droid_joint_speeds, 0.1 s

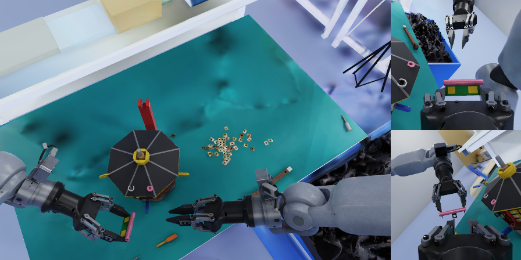R joints 44 35 -116 128 106 13 -25, 282 52 240, 10 96 -26, 74 -25 -63, 26. L joints -38 -15 93 -102 -64 14 76, 271 164 216, -40 -79 -48, -84 10 53, 64. Camera 167 11 906, 45 -5 -89, -12 -99 0

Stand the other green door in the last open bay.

[-0.14, 0.12, 0.06, -0.06, -0.14, 0.18, -0.02, 0.71, 0.07, -0.04, 0.00, 0.02, -0.22, -0.02, 0.00, 0.74]
